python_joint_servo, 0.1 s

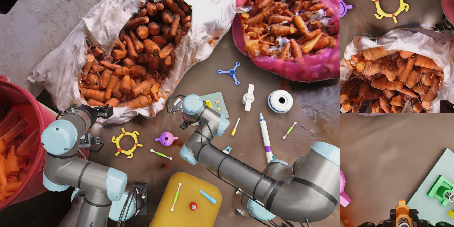R joints -36 -97 -118 -58 88 -175, 385 -12 89, -1 -7 -100, 75 -67 4, 21. L joints 73 -127 112 -103 -81 -16, 369 361 424, 50 0 -87, -1 100 0, 88. Camera 139 92 1265, 24 0 -97, 0 -100 0
right.servo_j([-0.635, -1.692, -2.060, -1.018, 1.542, -3.047])
right.gripper.move(0.021)
left.servo_j([1.270, -2.224, 1.949, -1.797, -1.422, -0.273])
left.gripper.move(0.088)

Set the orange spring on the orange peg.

right.servo_j([-0.841, -1.666, -1.953, -1.208, 1.549, -3.631])
right.gripper.move(0.000)
